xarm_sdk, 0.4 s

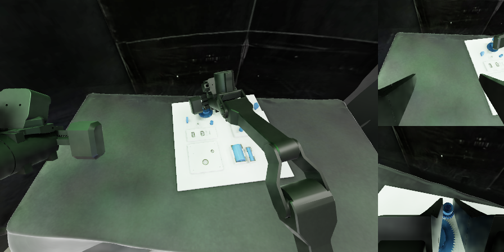R 657 -39 60, 76 31 -57, 38 -93 -1, 12. L 350 252 267, 74 1 -67, 2 -100 1, 86. Camera 175 -7 540, 57 6 -82, 5 -100 -4
right.set_servo_cartesian([656.7, -38.5, 59.6, -179.4, -55.1, 21.8])
right.set_gripper_position(119)
left.set_servo_cartesian([350.3, 252.4, 266.7, 179.6, -48.2, 1.2])
left.set_gripper_position(850)

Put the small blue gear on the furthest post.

right.set_servo_cartesian([658.6, -37.1, 56.8, -179.4, -55.2, 22.0])
right.set_gripper_position(0)
left.set_servo_cartesian([350.3, 252.3, 266.8, 179.5, -48.3, 1.3])
